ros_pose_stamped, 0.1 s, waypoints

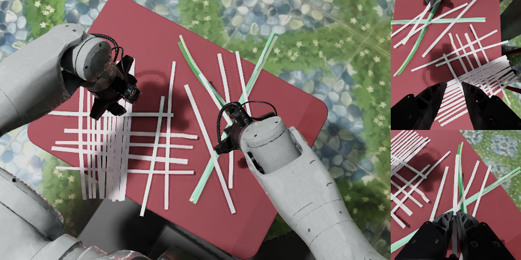R 358 84 67, 17 38 -91, 91 -41 0, 7. L 263 313 115, 2 -25 -97, -100 -9 0, 29. Camera 127 36 1172, 16 11 -98, 56 -83 0
right_pose: {position: {x: 0.3582, y: 0.0838, z: 0.0666}, orientation: {x: -0.822, y: -0.529, z: -0.177, w: 0.116}}
right_gripper: {position: 0.0073}
left_pose: {position: {x: 0.2629, y: 0.3131, z: 0.1146}, orientation: {x: 0.733, y: -0.668, z: 0.092, w: 0.085}}
left_gripper: {position: 0.0293}

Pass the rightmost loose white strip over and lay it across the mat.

right_pose: {position: {x: 0.3269, y: 0.1040, z: 0.0789}, orientation: {x: -0.769, y: -0.601, z: -0.170, w: 0.132}}
right_gripper: {position: 0.0016}
left_pose: {position: {x: 0.3160, y: 0.2371, z: 0.1167}, orientation: {x: 0.667, y: -0.733, z: 0.089, w: 0.097}}
left_gripper: {position: 0.0301}
